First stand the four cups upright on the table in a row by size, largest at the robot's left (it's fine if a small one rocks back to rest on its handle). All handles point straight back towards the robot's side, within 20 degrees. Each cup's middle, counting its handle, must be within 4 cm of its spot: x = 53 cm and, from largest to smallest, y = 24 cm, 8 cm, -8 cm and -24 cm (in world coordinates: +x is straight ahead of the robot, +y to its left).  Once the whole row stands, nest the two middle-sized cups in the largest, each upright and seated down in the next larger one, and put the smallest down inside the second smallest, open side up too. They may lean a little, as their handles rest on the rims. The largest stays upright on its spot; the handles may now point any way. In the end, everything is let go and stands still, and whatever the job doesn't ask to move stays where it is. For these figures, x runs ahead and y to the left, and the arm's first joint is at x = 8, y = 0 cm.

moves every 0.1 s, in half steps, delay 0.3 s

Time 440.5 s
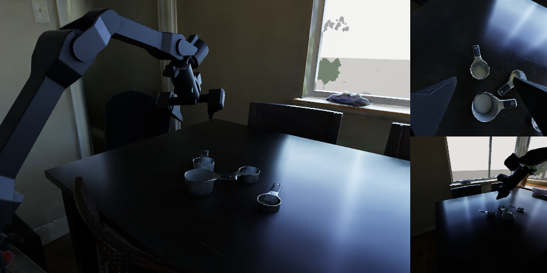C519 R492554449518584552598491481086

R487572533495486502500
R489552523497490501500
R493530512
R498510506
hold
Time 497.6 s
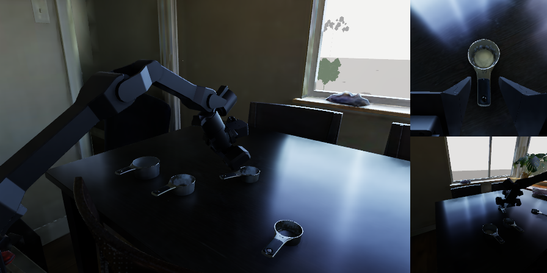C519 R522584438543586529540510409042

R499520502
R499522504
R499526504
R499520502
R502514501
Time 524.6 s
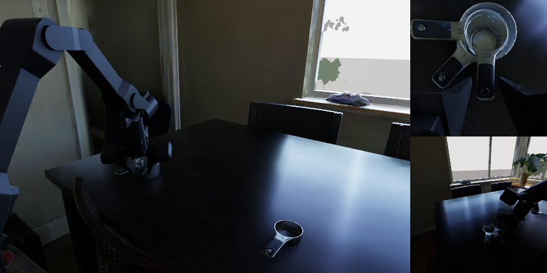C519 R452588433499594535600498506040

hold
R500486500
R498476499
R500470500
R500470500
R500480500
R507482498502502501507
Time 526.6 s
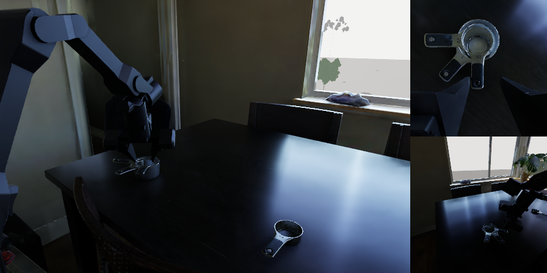C519 R456578432500593536600499503046

R647514421504530501500
R656516400506534502500
R658516382506536500500
R654514365507538498500
R637514354506538496500
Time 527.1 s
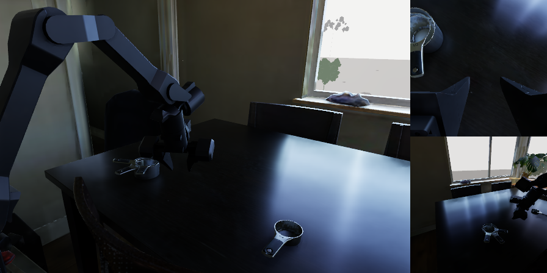C519 R486580418508592539598500481046

R620514348506536496500
R600512350506532496500
R578510361505530498500
R558510381503526497500
R537508411503518499500
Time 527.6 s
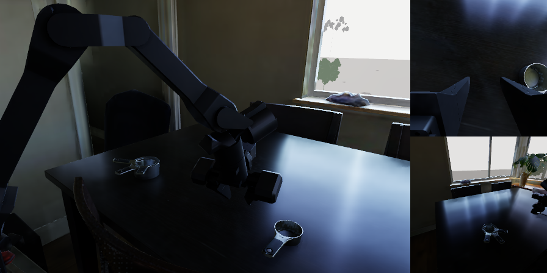C519 R521583383523589539587500450046

R519506447501510498500
R508502480
hold
hold
hold
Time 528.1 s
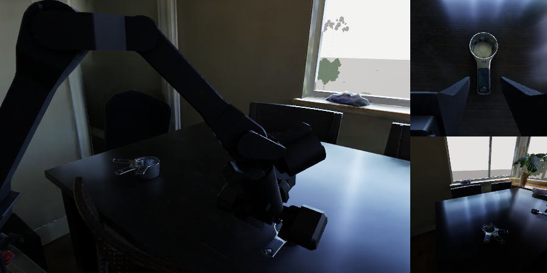C519 R533584361531588537577500436046

hold
R500512500
R498526499
R497532501
R497526501
R499524502
R498528499
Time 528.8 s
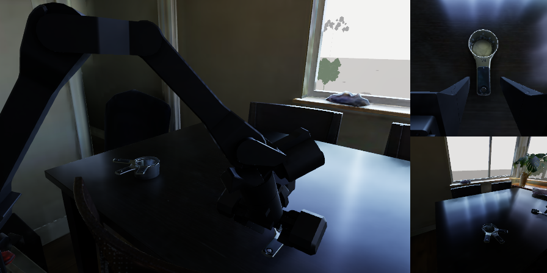C519 R533587361531588537577500436046

R498528499
R500518500
R499514502
R500510500
R498508499499500502465
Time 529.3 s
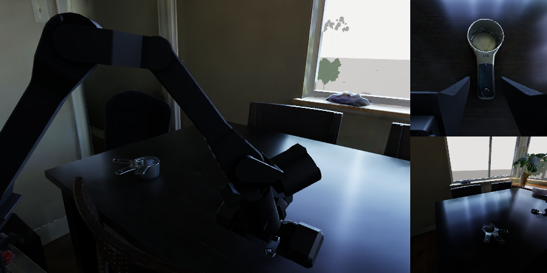C519 R532593361531588537577500436046

R498504499499500502465
R500502500500500500480
R500500500500500500490
R500500500500500500491
R500500500500500500491
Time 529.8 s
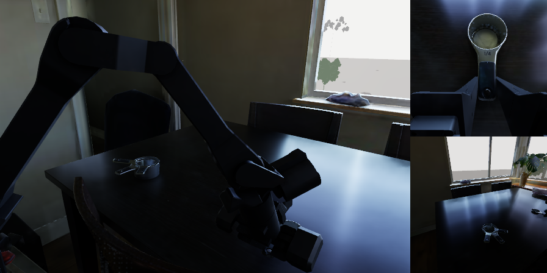C519 R532595361530588537577500436021

R498490499
R498478499
R500472500
R500472506500496500490
R499472513
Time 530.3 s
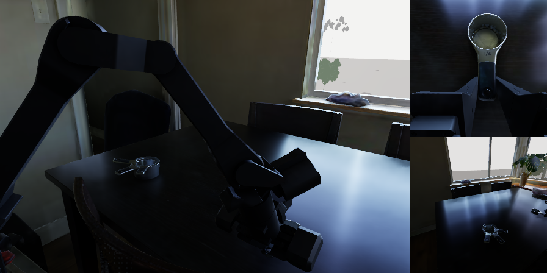C519 R532594361530588537577500436021

R500472517500494500490
R500474515500494500490
R502484507
R501492503
R502496501
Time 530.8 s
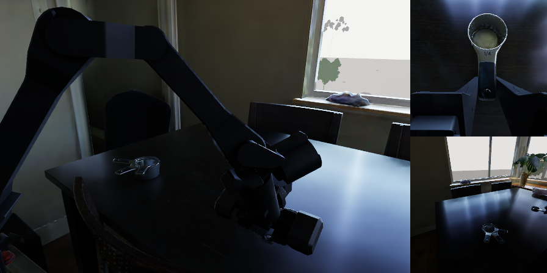C519 R532588363529588537579500438021

hold
hold
R501496503
hold
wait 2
R498500510500496500490
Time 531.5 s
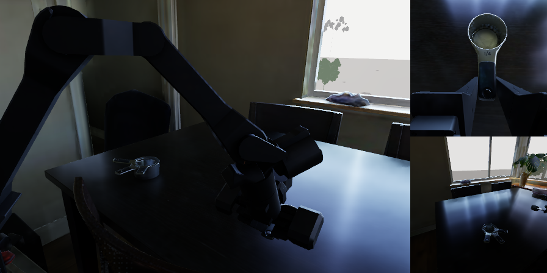C519 R532586363528588537579500439021

R493498540497484501490
R480492583495468502490
R466488620492454503490
R447484645492442503490
R423482661491432505490
R398478671490424505490
R373476669490420505490
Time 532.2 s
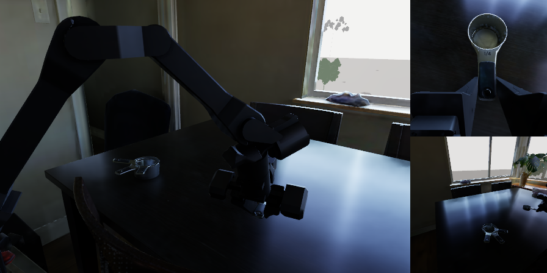C519 R527585381517590540592500461021

R352474657490420505490
R341474637492422503490
R339474613492428503490
R348478586494436504490
R369480560495446502490
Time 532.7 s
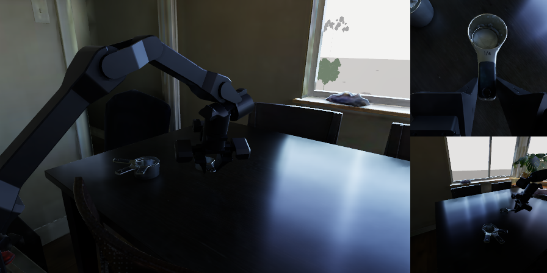C519 R497579422487593534596503526021

R398486539497460501490
R438492521497476501490
R476496508499492502490
hold
hold
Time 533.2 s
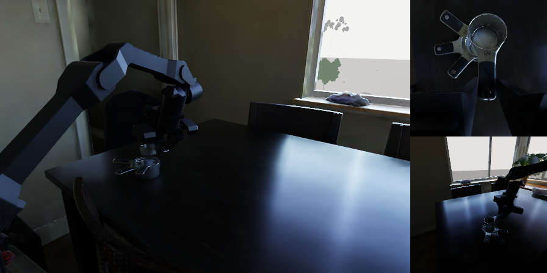C519 R466574439472594521574507566021

hold
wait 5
R501514498
R499526497
R501530496499500502490
R501524498
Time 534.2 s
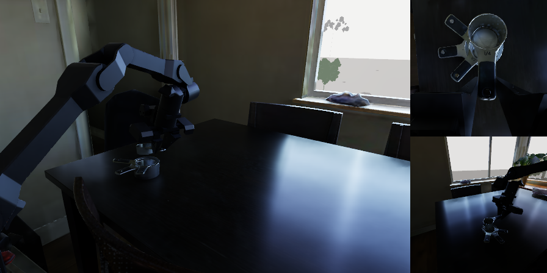C519 R463574439471594520572508569021

R501526496
R501530496
R501528496
R501526496
R501528496
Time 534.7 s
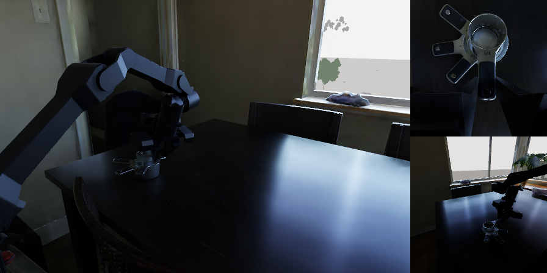C519 R463581439470593519572509569021

R501518498
R499512497
R501510498
R501508498499500502518
R502502501499500502518
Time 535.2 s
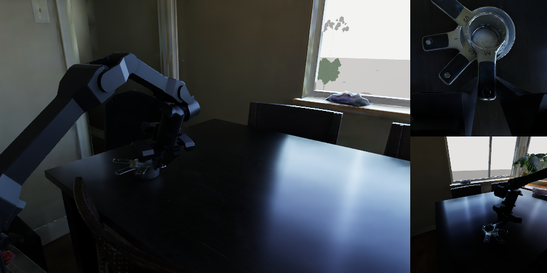C519 R463587438470593519572509568021

R500500500500500500512
hold
hold
hold
hold
